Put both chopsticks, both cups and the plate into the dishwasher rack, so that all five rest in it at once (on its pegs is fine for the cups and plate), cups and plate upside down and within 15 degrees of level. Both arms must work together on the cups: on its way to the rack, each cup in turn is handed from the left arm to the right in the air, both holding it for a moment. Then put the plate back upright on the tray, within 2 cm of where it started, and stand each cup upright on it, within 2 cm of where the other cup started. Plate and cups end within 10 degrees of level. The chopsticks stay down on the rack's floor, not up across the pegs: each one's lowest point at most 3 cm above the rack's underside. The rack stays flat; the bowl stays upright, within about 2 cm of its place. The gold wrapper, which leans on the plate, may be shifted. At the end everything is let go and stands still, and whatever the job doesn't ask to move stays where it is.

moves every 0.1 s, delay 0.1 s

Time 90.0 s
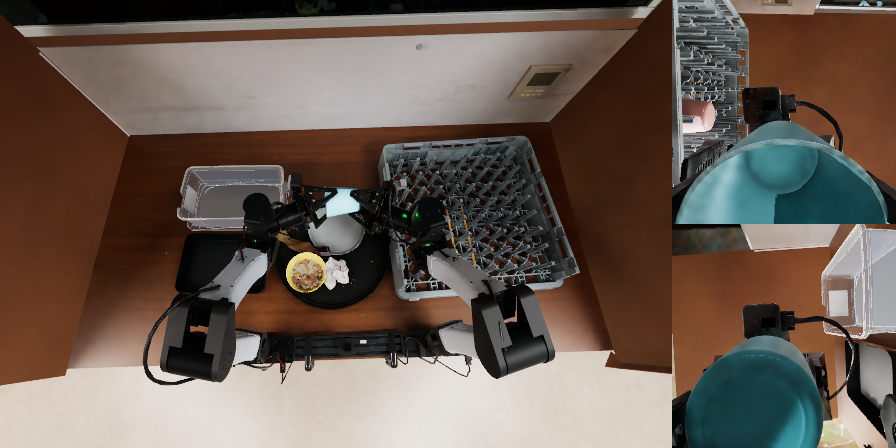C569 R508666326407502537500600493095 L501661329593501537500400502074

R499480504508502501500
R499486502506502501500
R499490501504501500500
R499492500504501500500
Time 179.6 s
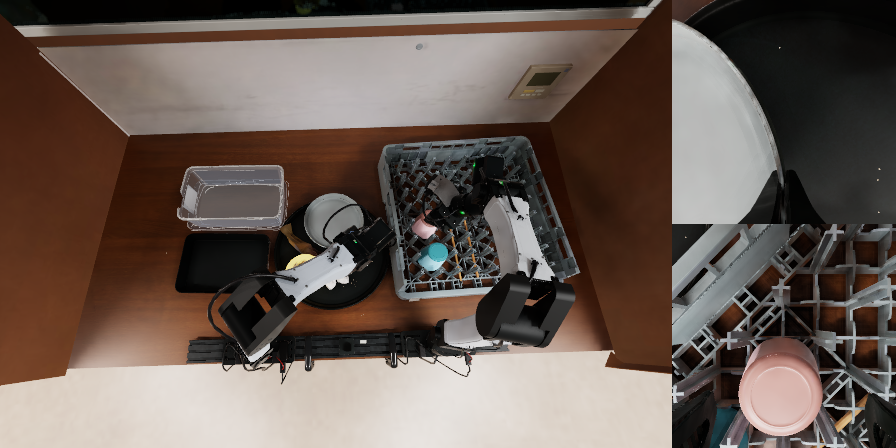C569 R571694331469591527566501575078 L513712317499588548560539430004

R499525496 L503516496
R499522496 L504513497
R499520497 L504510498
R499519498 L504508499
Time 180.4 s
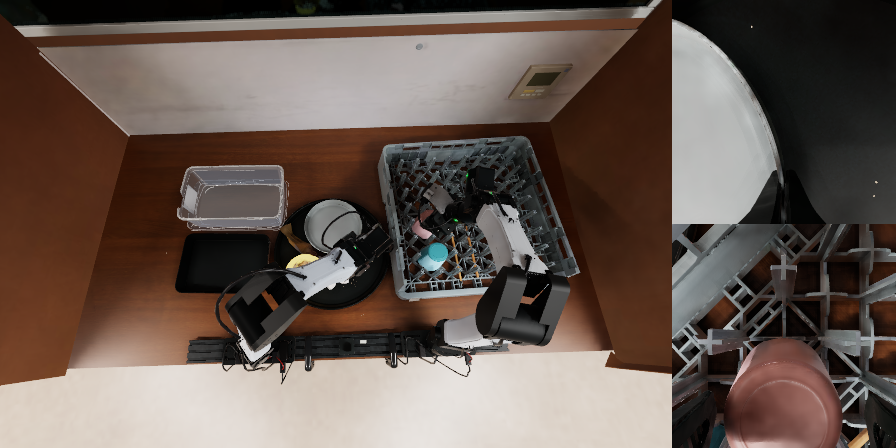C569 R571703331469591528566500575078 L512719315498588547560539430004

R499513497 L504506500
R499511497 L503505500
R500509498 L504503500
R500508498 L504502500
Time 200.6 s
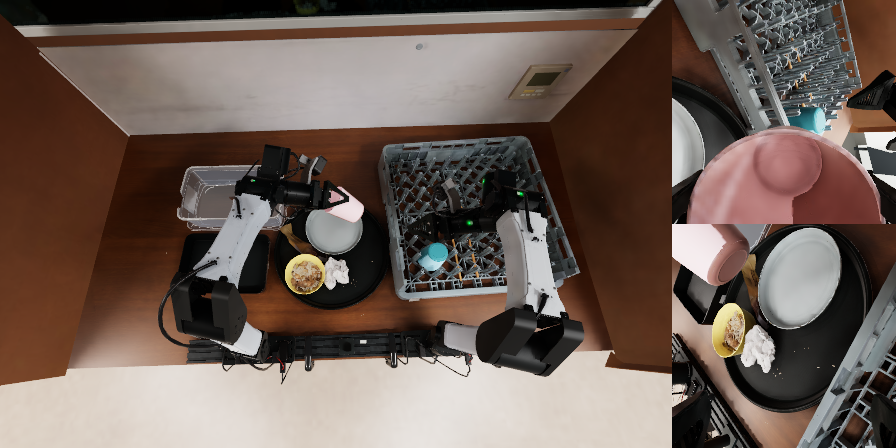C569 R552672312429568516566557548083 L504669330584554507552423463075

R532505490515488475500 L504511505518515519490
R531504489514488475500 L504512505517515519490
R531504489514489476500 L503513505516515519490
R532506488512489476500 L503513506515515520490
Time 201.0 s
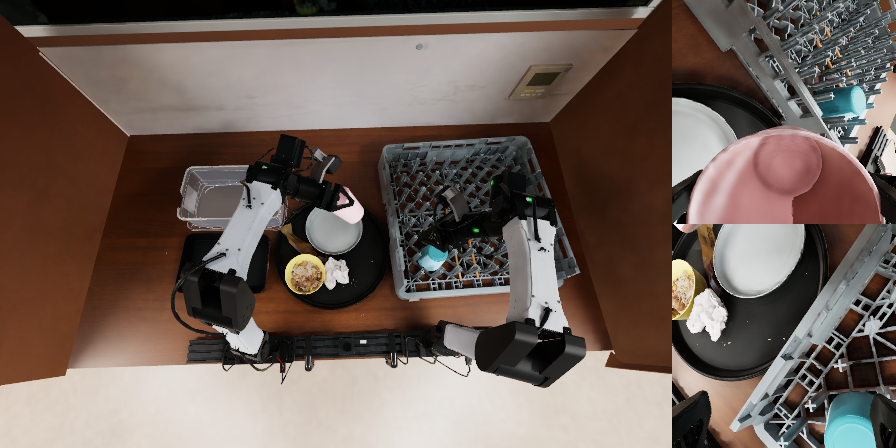C569 R561674309445581520571532562083 L506672331573568505559441445075

R531509486510489477500 L502513505514515520490
R528515487508490479500 L502513506514514520490
R526519489507491481500 L501513505514514520490
R520526490505493486500 L501513505513514520490
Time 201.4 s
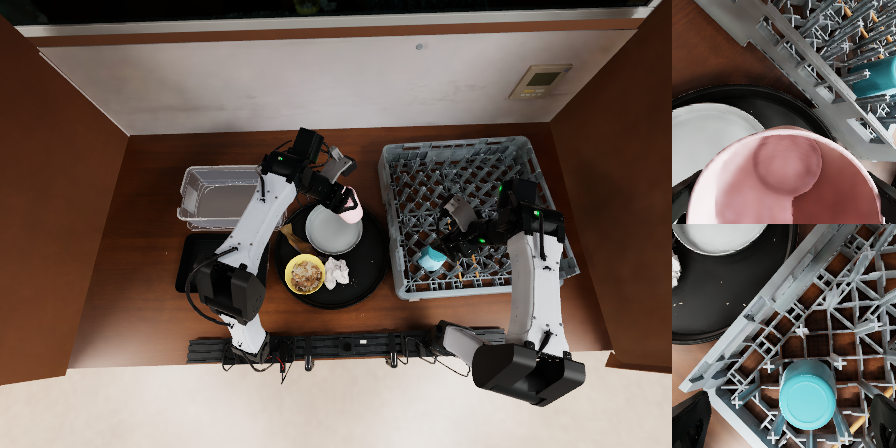C569 R569677306462589525569509572083 L508674332558581506560462429075

R515531492503495490500 L501513505512514521490
R509533492500497494500 L501514506512514521490
R506531493499499497500 L500514506512513521490
R504523494 L498518505511512519490
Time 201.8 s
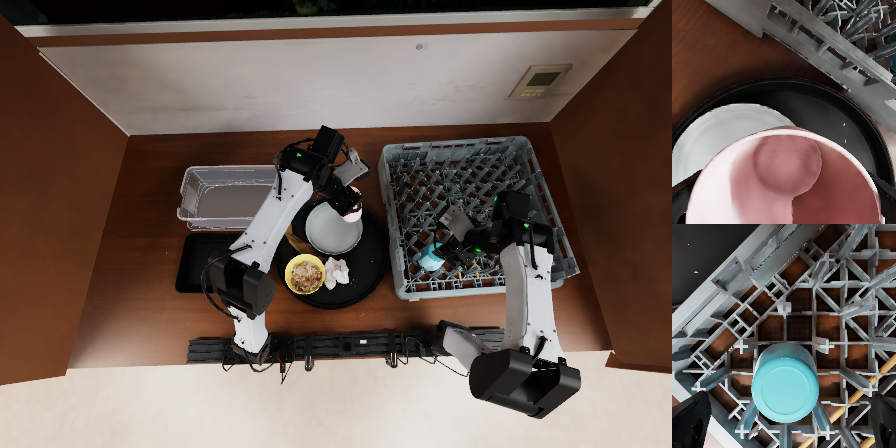C569 R572687305468591527566501575083 L510677334542590509554483418075

R503517495 L497520504509510517490
R503509496 L496526504506507513490
R503505496 L496530503503505509490
R503503496 L494533498499504507490
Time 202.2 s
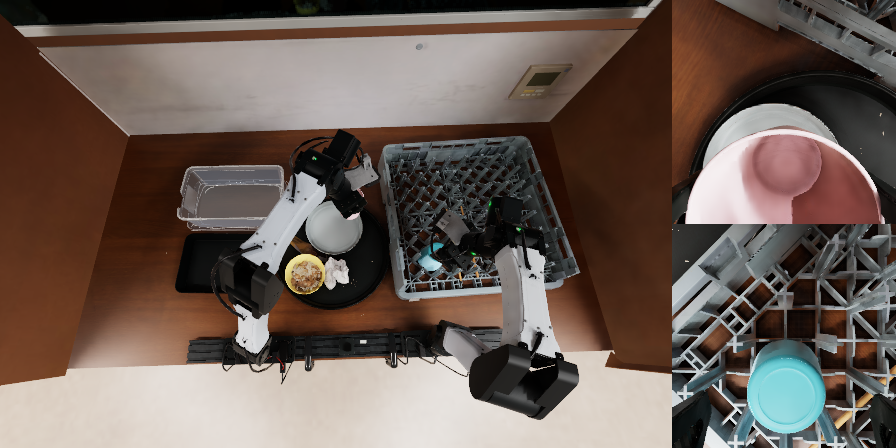C569 R572690305468591526566502575083 L511680336532593518549499413075

R503503497 L493534493497503506490
R503503497 L495530493497502504490
R503503497 L495526492496502504490
R503503496 L495521491496502503490
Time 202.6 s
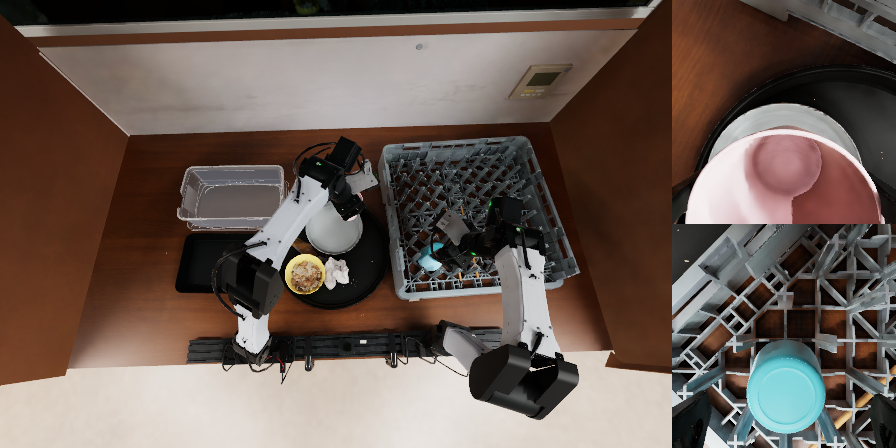C569 R572690305468591526566501575083 L510687337529594517548501412075

R503503496 L496520492497502502490
R502501497 L496522491496502502490
R501501498 L496521491496502502490
R501501498 L496517491497502502490
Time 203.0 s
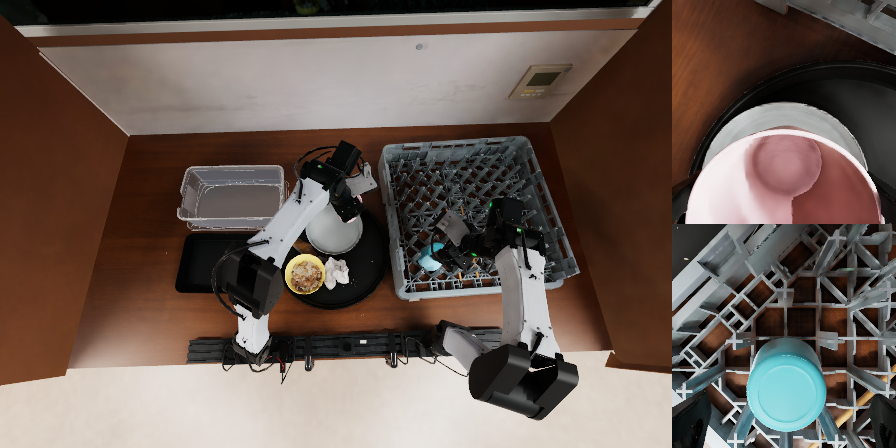C569 R572690305468591526566502575083 L510690337529594517548501412075

R501501498 L496515491496502502490
R501501498 L496513491496502502490
R501501498 L496511492497502502490
R501501498 L496511492497501502490
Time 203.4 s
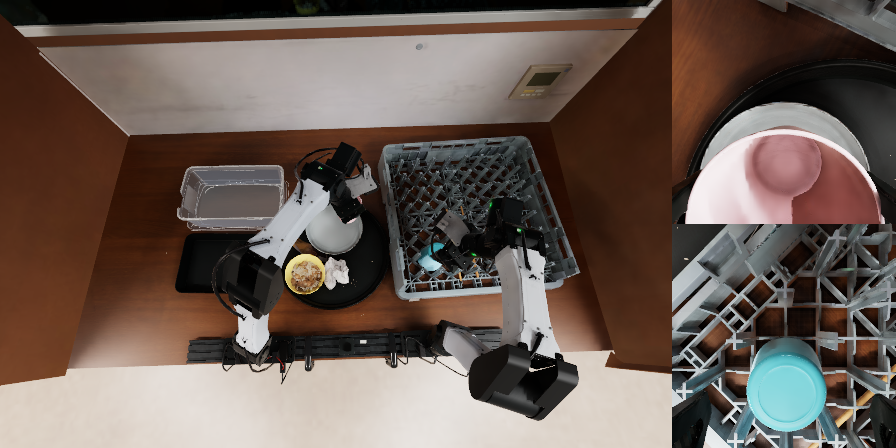C569 R572690304468591526566501575083 L510691337529594517548501412075

L496511491497501502490
L496511491496501502490
L496511491496501502490
L496511492496501501490
L496511491496501502490
L496511491496501502490
L496511492496501501490
L496511491496501501490
L496511491496501502490
L496511491496501502490
L496511491496501501490
L496511492496501501490
L496511491496501502490
L496511491496501502490
L496511491496501501490
L496511492496501501490
L496511491496501502490
L496511491496501502490
L496511491496501501490
L496511492496501501490
L496511491496501502490
L496511491496501502490
L496511492496501501490
L496511491496501501490
L496511491496501502490
R500503500 L496513491496501502490
R500506500 L495516491496501501490
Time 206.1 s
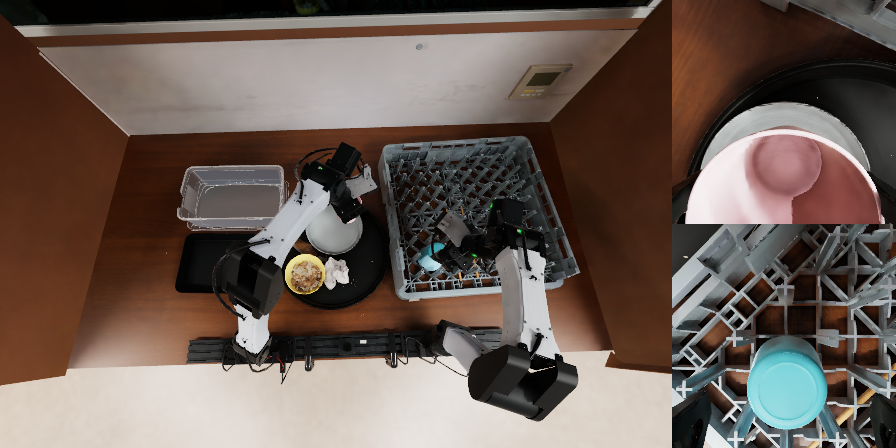C569 R573691304468591526566502575083 L510691337529594517548502412075

R500513501 L495524491496501502490
R501517502 L494531490496501502490
R501521501 L494533490496501502490
R501521500 L493532489496501502490
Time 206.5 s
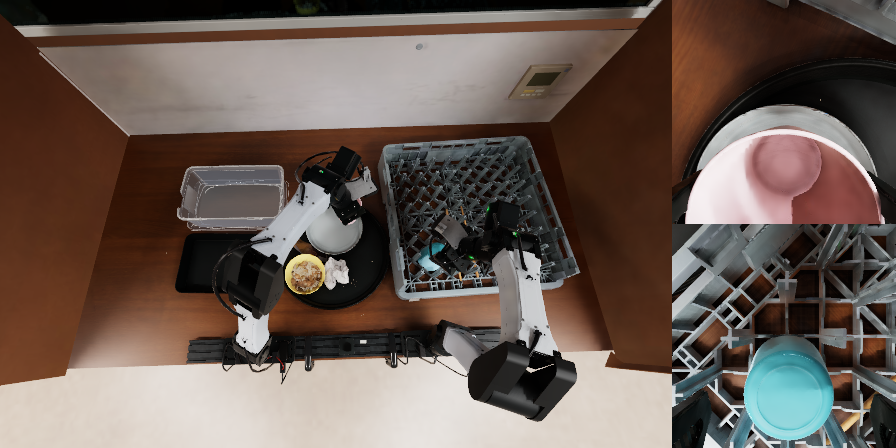C569 R573696304469591527567501574083 L510697337529594518548502412075

R500519501 L493529490496501502490
R500513501 L493523490496502502490
R500511501 L493520490496502502490
R500511501 L493520491496501502490
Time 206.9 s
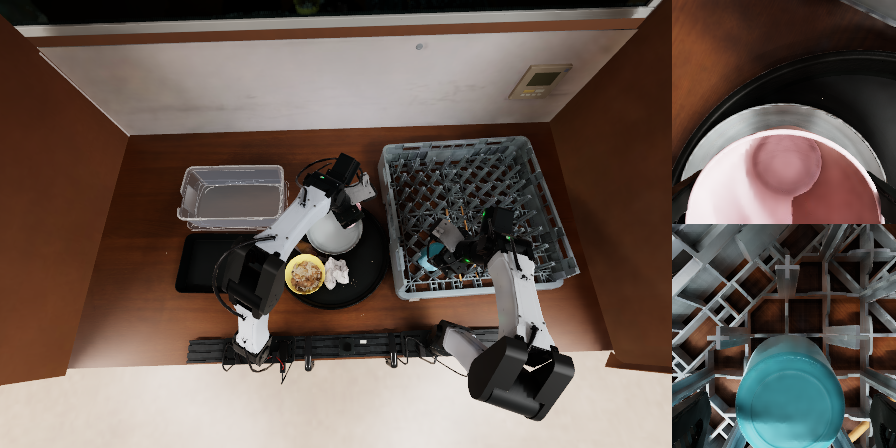C569 R573700304469591527567501574083 L510701337529594518548502412075

R500512501 L493521491496501502490
R500512501 L493521491496501502490
R500510502 L493520490495501502490
R500510502 L493520490495501502490
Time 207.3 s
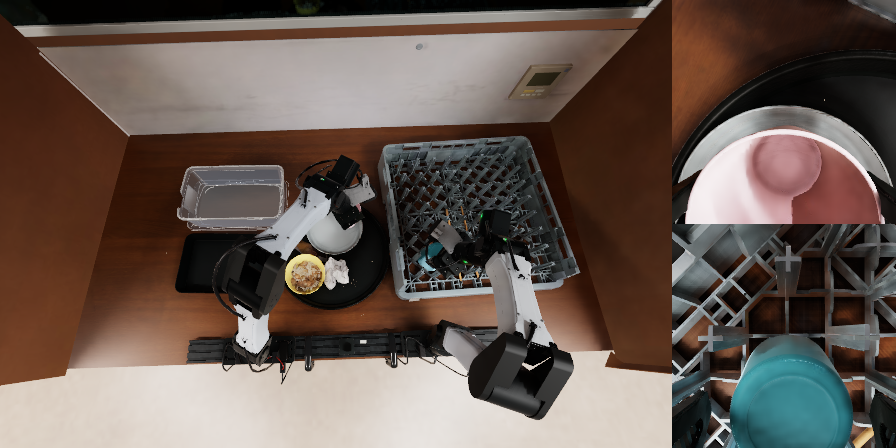C569 R573703303469591527567501574083 L510703337529594518548502412075

R500510502 L493520490495501502490
R500508501 L493520490495501502490
R500505501 L493519490495501502490
R500504502 L493518490495501502490
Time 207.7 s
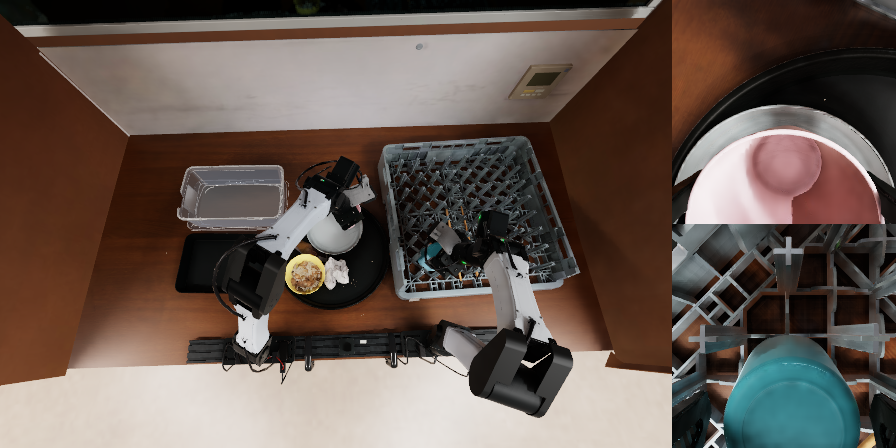C569 R573705303469591527567501574083 L510704337530594518548502412075

R500503502 L493518490495501502490
R500503501 L494517490495501502490
R500503501 L494517490495501502490
R500503501 L493517490495501502490
R500503502 L493517491495501502490
R500503501 L494517490495501502490
R500503501 L494517490495501502490
R500502502 L493517490495501502490
